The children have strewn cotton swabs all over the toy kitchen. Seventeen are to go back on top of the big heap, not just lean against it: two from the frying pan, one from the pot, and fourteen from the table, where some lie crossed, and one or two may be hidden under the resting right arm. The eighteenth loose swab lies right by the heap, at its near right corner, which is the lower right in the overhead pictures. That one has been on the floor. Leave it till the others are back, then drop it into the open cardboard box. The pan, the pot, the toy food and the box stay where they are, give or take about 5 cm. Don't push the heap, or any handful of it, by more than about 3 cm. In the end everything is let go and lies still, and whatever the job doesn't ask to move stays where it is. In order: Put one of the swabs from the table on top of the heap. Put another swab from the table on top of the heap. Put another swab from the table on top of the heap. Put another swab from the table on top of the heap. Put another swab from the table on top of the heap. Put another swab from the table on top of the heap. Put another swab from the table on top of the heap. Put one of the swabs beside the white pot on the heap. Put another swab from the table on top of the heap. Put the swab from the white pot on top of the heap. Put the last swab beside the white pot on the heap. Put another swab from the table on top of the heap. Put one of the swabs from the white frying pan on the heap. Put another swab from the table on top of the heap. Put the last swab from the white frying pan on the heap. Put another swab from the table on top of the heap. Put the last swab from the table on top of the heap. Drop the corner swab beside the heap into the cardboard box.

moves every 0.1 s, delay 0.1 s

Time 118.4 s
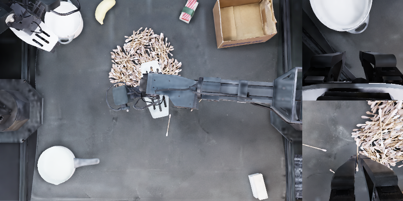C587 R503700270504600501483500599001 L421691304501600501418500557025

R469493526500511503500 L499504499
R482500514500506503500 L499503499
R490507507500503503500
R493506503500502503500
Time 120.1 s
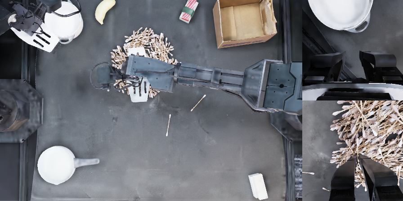C587 R493706278503600500496500600001 L421692304499600499418500557025

R499496500
hold
hold
hold
R500498500501500501522
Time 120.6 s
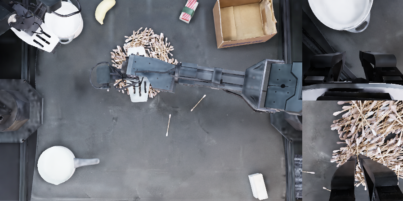C587 R493705278502600500496500600001 L421692304499600499418500557025

R500498499500500500522
R500498499500500500515
R500498499
R501492495500495501500
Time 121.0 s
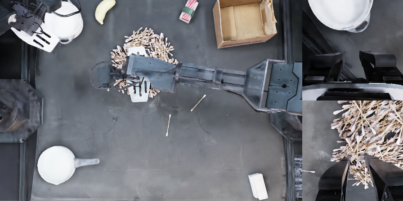C587 R493704278502600500496500600022 L421692304499600499418500557025

R503488492500491501500
R509490481500479500500
R513495469500469500500
R518500457500460500500
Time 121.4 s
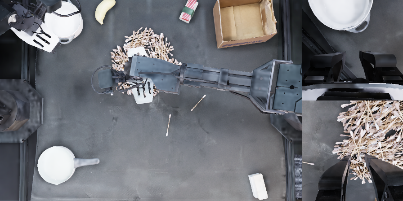C587 R495701276502600500481500598022 L421692304499600499418500557025

R521501452500455500500
R523502450500453500500
R524503451501452500500
R524506452501453500500
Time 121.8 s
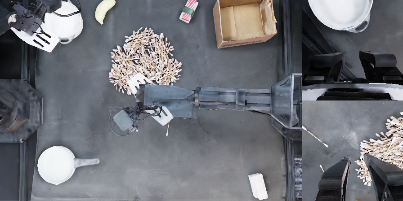C587 R503700260501600500432500574022 L421692304499600499418500557025

R523508454500454499500
R520519461500461499500
R518529468500468499500
R512533479500480499500
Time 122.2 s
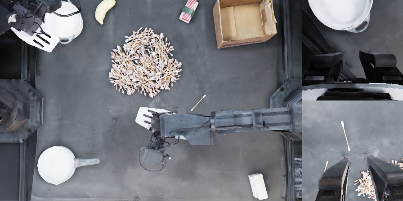C587 R510702246500600501404500529022 L421692304499600499418500557025

R508533487500488498500
R506531494501494498500
R506530496501497497500
R506525497500498496500
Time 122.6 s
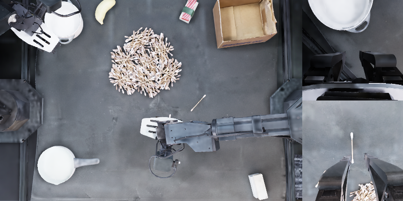C587 R511709242498600501401498517022 L421692304499600499418500557025

R506520497500498496500
R506517498500498496500
R506515498500499497500
R506514498500499497500
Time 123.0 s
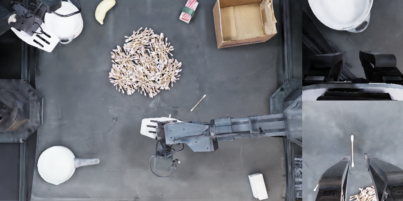C587 R511711242498600501401498516022 L421692304499600499418500557025

R506514498500499496500
R506513498500499496500
R504510498500499497500
R502506498
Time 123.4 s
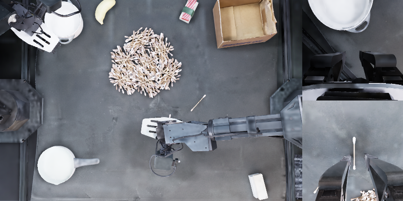C587 R512713242500600501401500516022 L421692304499600499418500557025

R502503498
hold
hold
hold
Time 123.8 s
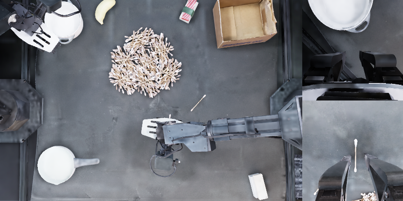C587 R512714241501600501401501516022 L421692304499600499418500557025

hold
R500501500
hold
R500502500
R500502499
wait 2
R501501500500500500478
R500502500500500500478
R501501500500500500490
R502501500
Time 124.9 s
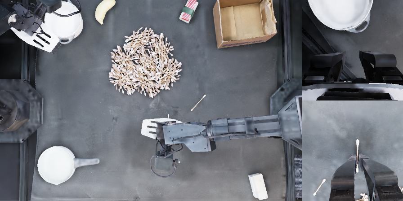C587 R512715241500600501401500515001 L421692304499600499418500557025

hold
R501500500
R501493500
R501486500
R501472504500502500499
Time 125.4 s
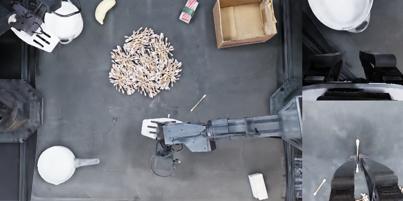C587 R513714241501600501401501515001 L421692304499600499418500557025

R497456508500505502499
R492454524500516504499
R490460539500525505499
R490473560501537504499
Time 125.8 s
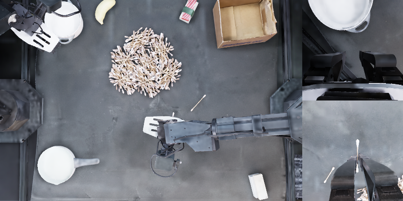C587 R515707245505600501403505525001 L421692304499600499418500557025

R491480571501544504499
R491484575501546505499
R492488575501545504499
R492495561501537504499
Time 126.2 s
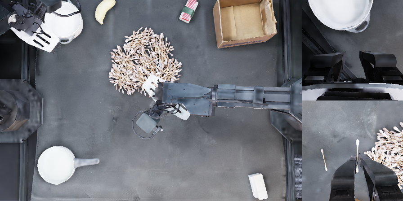C587 R514703267504600500428503569001 L421692304499600499418500557025

R493501550501530503499
R493499530501518503499
R492496519501510503499
R492494510502505503499
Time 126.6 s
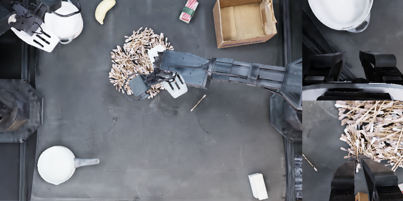C587 R514705281505600499453503588001 L421692304499600499418500557025

R493493507502503503499
R493492507501502503499
R493492507501502503499
R493492507501502503499
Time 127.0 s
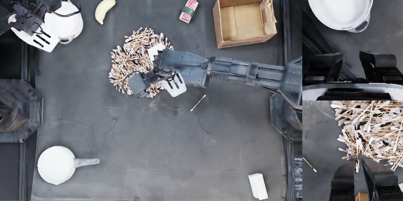C587 R513705282505600500455503589001 L421692304499600499418500557025

R493493506501501503499
R495493506501501503499
R497496504
R498496503
